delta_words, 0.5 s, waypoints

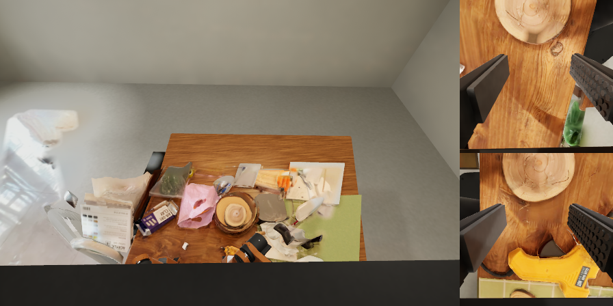R -31 1007 159, -21 98 2, 3 -1 100, 58. L -191 1015 155, 20 98 2, 5 1 -100, 60. Base. Camera 1116, 0 78 62, 100 0 0

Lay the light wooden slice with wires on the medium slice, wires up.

R left 2 down 67 away 8 ccw 2 tipright 1 open 1 L right 10 down 62 away 7 tipnear 1 cw 2 tipleft 1 open 1 B500500500
